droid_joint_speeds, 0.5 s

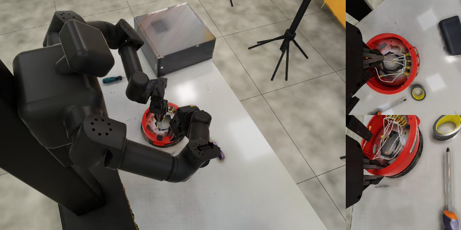R joints -62 -25 96 -77 -159 39 -68, 302 -50 67, -34 6 -94, 5 -100 -8, 18. L joints -56 34 -100 -123 154 -62 71, 278 53 101, -3 -6 -100, 85 -52 0, 2. Camera 81 -566 1189, 21 48 -85, 92 -39 0

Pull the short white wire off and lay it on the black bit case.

[0.00, 0.00, 0.00, 0.00, 0.00, 0.00, 0.00, 1.00, -0.48, 0.70, -0.19, 0.18, 0.02, 1.84, -0.10, 1.00]
